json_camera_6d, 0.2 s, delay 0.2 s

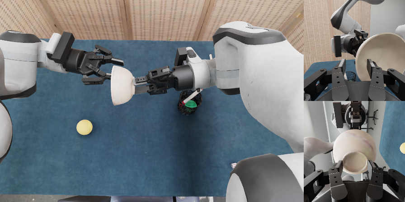R -37 -45 595, -98 19 -8, -1 36 93, 49. L -110 -98 618, 98 21 -7, -22 91 -36, 42. Camera 830, 1 -36 -93
{"right": {"position": [-0.037, -0.045, 0.595], "rotation": [-0.203, -0.913, 0.354, -0.011, 0.364, 0.931], "gripper": 0.049}, "left": {"position": [-0.110, -0.098, 0.618], "rotation": [0.008, -0.363, -0.932, -0.219, 0.909, -0.356], "gripper": 0.042}}

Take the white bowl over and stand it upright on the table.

{"right": {"position": [-0.038, -0.045, 0.593], "rotation": [-0.205, -0.912, 0.354, -0.012, 0.364, 0.931], "gripper": 0.009}, "left": {"position": [-0.108, -0.098, 0.618], "rotation": [0.008, -0.363, -0.932, -0.213, 0.909, -0.357], "gripper": 0.000}}
